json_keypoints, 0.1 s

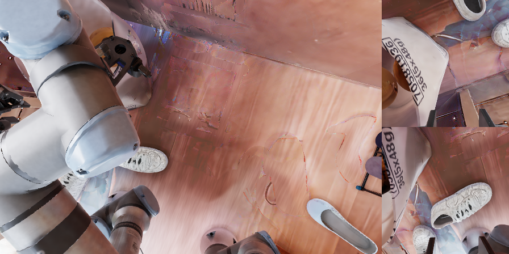R 417 195 398, -32 12 -94, -36 -93 0, 48. L 339 432 382, 3 9 -100, -94 34 0, 48. Camera 480 -43 899, -7 10 -99, 31 -94 -12
{"right": {"points": [455.3, 180.5, 511.2, 429.3, 226.7, 398.3, 405.1, 163.3, 398.4]}, "left": {"points": [335.0, 421.4, 501.4, 307.1, 443.9, 382.0, 370.6, 420.6, 381.9]}}

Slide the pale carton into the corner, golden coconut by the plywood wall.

{"done": true}
